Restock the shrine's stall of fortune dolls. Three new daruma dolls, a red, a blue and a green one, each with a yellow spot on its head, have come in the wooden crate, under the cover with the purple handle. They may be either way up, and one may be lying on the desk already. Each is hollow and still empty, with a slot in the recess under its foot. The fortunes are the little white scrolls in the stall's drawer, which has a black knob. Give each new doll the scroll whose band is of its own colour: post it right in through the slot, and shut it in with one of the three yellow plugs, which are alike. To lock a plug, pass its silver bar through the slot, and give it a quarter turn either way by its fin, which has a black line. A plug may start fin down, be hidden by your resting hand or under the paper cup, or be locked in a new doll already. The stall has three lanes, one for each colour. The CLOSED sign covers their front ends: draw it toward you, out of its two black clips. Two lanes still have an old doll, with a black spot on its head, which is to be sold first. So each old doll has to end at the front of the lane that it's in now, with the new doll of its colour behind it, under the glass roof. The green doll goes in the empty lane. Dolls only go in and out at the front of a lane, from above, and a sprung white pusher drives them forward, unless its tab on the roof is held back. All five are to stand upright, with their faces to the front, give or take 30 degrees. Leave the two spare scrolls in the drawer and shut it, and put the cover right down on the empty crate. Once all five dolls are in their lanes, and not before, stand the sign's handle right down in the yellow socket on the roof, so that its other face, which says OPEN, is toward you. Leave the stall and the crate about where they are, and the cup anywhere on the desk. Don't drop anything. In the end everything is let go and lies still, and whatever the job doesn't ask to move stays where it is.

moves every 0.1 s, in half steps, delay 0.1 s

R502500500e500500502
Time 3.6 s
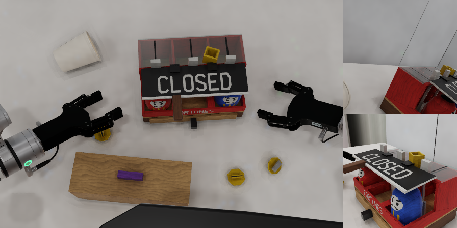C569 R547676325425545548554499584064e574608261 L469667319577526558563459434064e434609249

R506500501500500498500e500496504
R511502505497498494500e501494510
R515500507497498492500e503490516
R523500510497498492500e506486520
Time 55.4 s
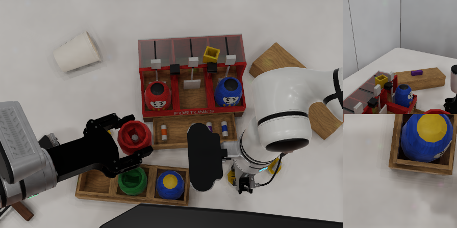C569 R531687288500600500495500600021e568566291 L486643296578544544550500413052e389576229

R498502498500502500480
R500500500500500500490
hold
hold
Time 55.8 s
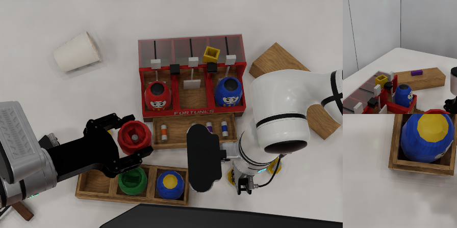C569 R531688288500600500496500600005e568565291 L486643296578544544550500413052e389576229

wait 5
R500484500
R500470500
R481438508500518500496
R465414513500536500496
R448398521502550500496
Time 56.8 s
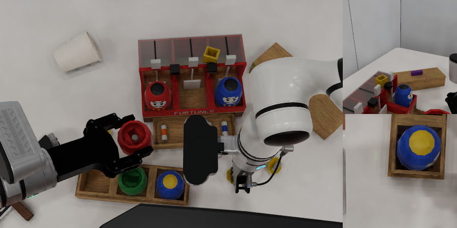C569 R526676288499600499510501600005e566559291 L486643296578544544550500413052e389576229

R444394521502558498496
R436390520502558498496
R438390522502560498496
R436392522502562498496
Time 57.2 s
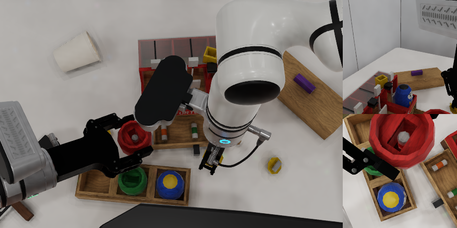C569 R513654291500600499553501585006e559546291 L486643296578544544550500413052e389576229

R436392520502562498496
R435394518502558500496 L528500501
R437398516502554500496 L557500505
R465450509502530500496 L573496505
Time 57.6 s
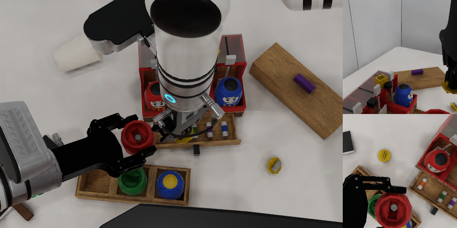C569 R500632296500600500586500551005e551537288 L491643296578545545550500413052e391578231

R488502501500506500496 L573496507
R500522498 L545498504
R498522500 L518496500
R500516500
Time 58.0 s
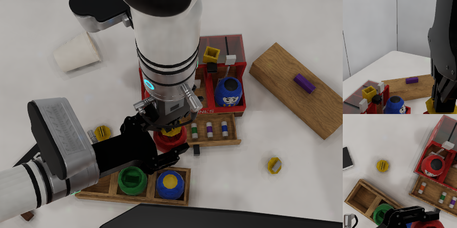C569 R498633296500600500587500549006e548536287 L500643297578544545550500413052e394582235

R500512500
R500506500
hold
hold
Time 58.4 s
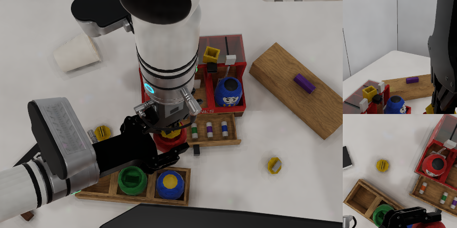C569 R498635296500600500587500549006e548537288 L500643297578544544550500413052e394582236

hold
R500506500
R500510500
R500512498
R500512498
R500512498
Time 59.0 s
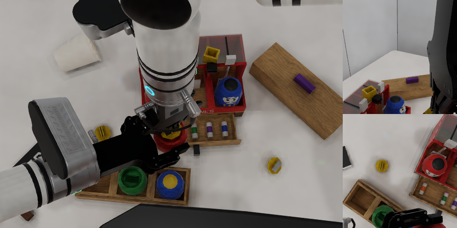C569 R498637296500600500587500549006e547538288 L500643297578544544550500413052e394582236

R500510498
R500510498
R500512500
R500512500
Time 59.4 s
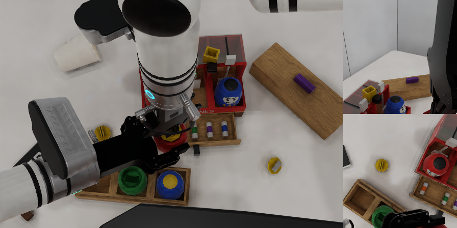C569 R498639296500600500587500549006e547539288 L500643297578544544550500413052e394582236

R500508500
R500508500
R500512500
R500512500
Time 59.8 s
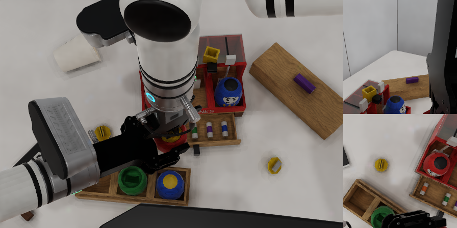C569 R498641296500600500587500549006e547540288 L500643297578544544550500413052e394582236

R500508498
R498506500
hold
hold
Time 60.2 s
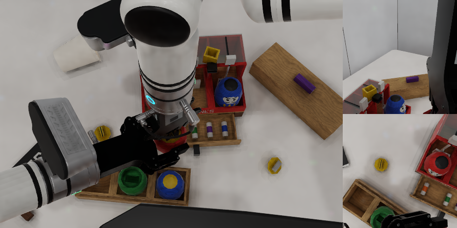C569 R498642296500600500587500549006e547540288 L500643297578544545550500413052e394582236

hold
R500500500
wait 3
R500500500500522500496
R500500500500544500496
R500498500500570500496
R500496500500590500496
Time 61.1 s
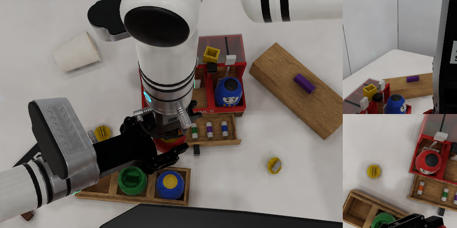C569 R498642296500600500599500517005e546539288 L500643297578545545550500413052e394582236

R500494500500598500496
R498494500500602500496
R498494500500598500496
R498496500500596500496
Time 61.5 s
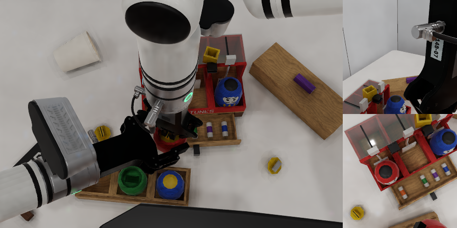C569 R498641296500600499582499443006e546536287 L500643297578544545550500413052e394582236

R498496500502578500496
R498494500502558500496
R498496500500528500496
R498496500
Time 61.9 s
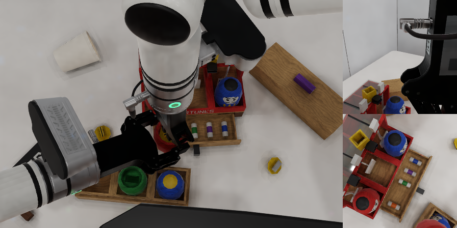C569 R498641296501600500550499413006e545534286 L500643297578544544550500413052e394582236

L498504500
L498504500
R500500500
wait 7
R500500500500500500514
R500500500500500500509
R500500500500500500506
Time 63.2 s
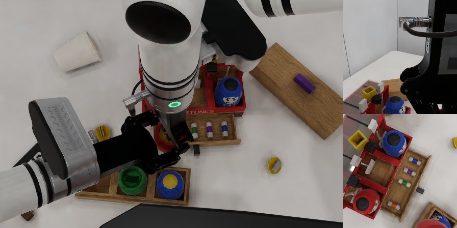C569 R498641296501600500549499413014e545534286 L500643297578544544550499413052e394583236

hold
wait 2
R500484500
R500470500
R502460500500478502540
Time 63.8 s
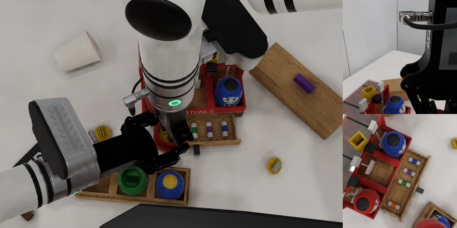C569 R498638296500600500549499413014e546533286 L500643297578544544550500413052e394583236

R504458500502456504540
R508472501505432506538
R510486501505412506519
R510492501507410507508 L500500500513508511490
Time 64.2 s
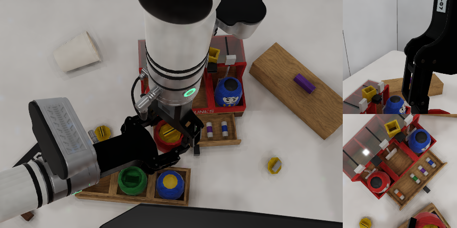C569 R499632295496600501586504449062e551530286 L500643297578544544550500413052e394582236

R510490501509410507500 L500500500526514520490
R510490503511408507500 L502496500547528532490
R510492503511410507500 L500496500564538544490
R510492501512410505500 L500496502571542550490
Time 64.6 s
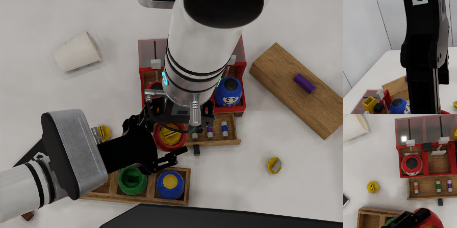C569 R500630295489599503598510520063e559531287 L500643297576548545528539412052e394580239

R510490501514410505500 L500496502571544548490
R510490499514410505500 L500492504570544546490
R510492501516412505500 L498494502570544546490
R510492501518412504500 L500492504572544544490
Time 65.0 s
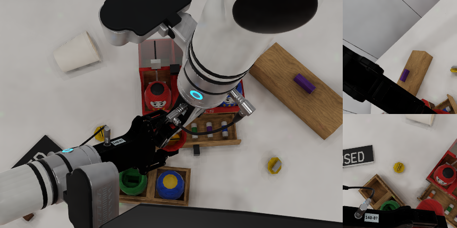C569 R502628294483598504560507579063e567532288 L500643296573550546480580443052e394576244

R510492501520410504500 L501494506572544542490
R510492501520410504500 L500494502570544538490
R510490501522412504500 L500494502572544536490
R510492501524414504500 L498498500571542534490
